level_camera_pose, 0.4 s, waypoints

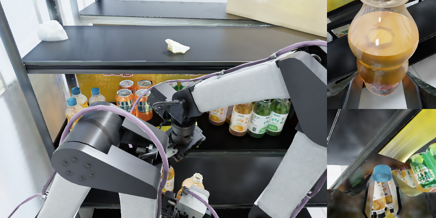R 82 488 514, 4 92 40, -64 -28 72, 27. L 59 576 353, 35 19 92, 91 18 -38, 61. Camera 862, 0 59 81, 100 0 0
R521622378504592540436472572027 L515644338535519592591518462061

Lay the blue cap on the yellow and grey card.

R522625392510581558425468557000 L515644338535520592591518462021
